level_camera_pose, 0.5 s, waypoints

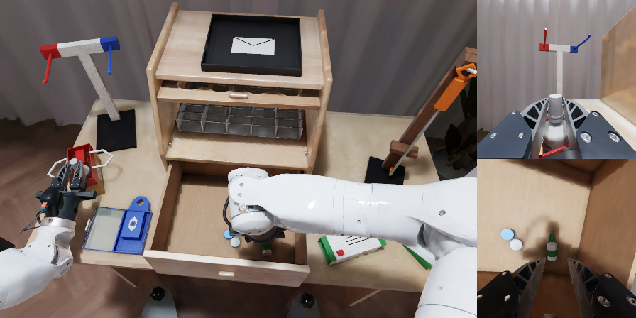R 73 736 257, 17 98 10, 98 -17 7, 38. L -449 700 452, 0 -11 99, 100 0 0, 23. Camera 821, 0 83 56, 100 0 0
R518684314517598510598483507038 L388675363500489599600500500023

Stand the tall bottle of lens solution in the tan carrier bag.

L388677363499489599600499501040
